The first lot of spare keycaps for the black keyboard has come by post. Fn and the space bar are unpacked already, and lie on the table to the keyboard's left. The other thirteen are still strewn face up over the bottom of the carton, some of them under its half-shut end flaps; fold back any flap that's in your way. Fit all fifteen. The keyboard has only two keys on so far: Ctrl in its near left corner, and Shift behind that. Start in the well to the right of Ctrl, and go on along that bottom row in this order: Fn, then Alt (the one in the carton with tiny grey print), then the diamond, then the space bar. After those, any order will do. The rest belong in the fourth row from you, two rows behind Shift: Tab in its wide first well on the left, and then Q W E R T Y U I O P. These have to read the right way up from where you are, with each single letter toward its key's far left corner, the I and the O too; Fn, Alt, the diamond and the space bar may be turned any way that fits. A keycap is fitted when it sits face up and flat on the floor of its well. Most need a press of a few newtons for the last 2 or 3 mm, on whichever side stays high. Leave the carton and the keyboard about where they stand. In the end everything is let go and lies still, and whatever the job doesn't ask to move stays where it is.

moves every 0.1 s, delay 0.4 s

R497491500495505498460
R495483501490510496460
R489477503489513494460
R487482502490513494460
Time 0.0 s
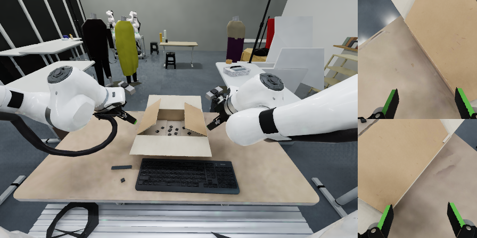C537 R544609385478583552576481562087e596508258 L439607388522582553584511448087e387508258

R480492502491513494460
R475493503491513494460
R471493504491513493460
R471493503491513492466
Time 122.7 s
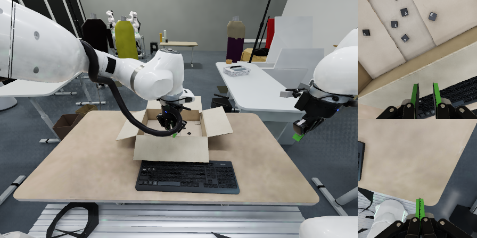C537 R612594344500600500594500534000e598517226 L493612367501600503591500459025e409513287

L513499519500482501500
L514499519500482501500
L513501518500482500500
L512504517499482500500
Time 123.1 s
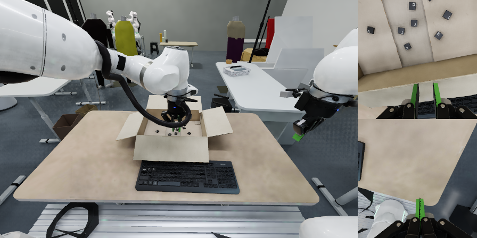C537 R612594344500600500594500534000e598517226 L498612375501600502599499486025e413517294

L509511513499482500500
L507516509499481500500
L506520507500481500500
L506520508500482500500
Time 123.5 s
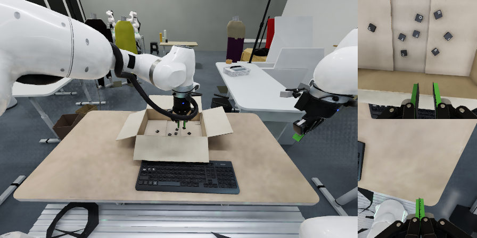C537 R612594344500600500594500534000e598517226 L504612383500600501599499514025e418521301

L507521508500482500500
L507520508499482500500
L505519505500488500500
L503517503500494500500
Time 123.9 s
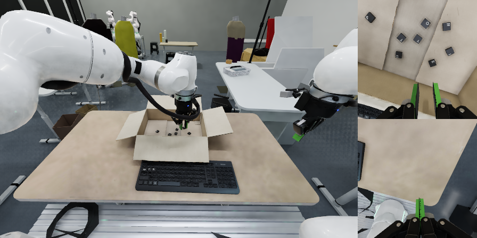C537 R612594344500600500594500534000e598517226 L507619387500600500591500541025e422525305

L502514501500496500500
L501511501
L501509501500498500500
L501507501
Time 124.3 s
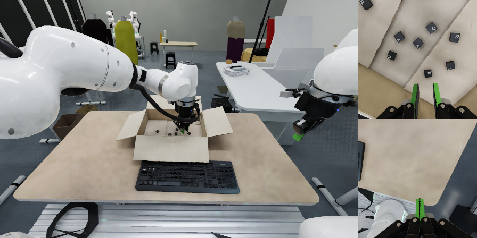C537 R612594344500600500594500534000e598517226 L509628389500600500580500560025e426529308

L501507500500498500500
L501507501
L501507501501498499500
L502506501
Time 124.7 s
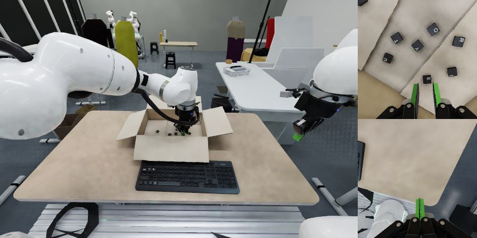C537 R612594344500600500594500534000e598517226 L509633389499600499578501562025e427531310

L501503499
hold
hold
hold
